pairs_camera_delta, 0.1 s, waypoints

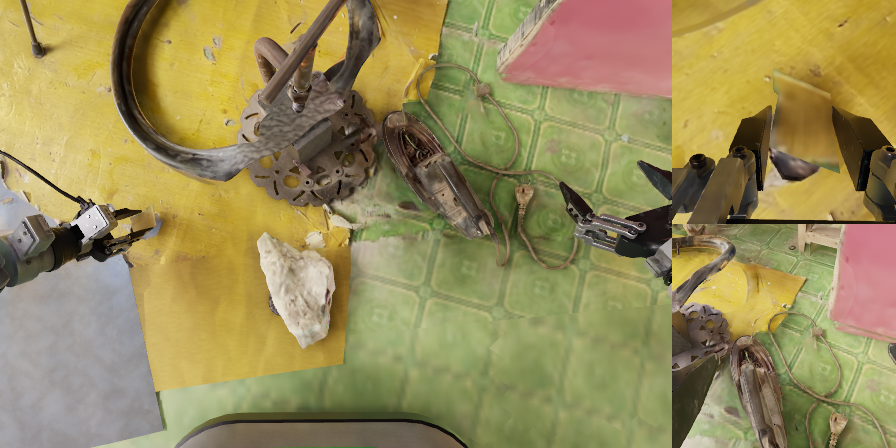R 321 -63 554, -23 -71 67, 96 -26 6, 101. L -366 -5 859, 46 -25 85, 57 82 -7, 38. Camera 909, 3 -10 -99

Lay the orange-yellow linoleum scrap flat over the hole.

L: position x=-7 y=-1 z=+10 rotation rx=-0.1 ry=-0.1 rz=+0.1 grip=-9
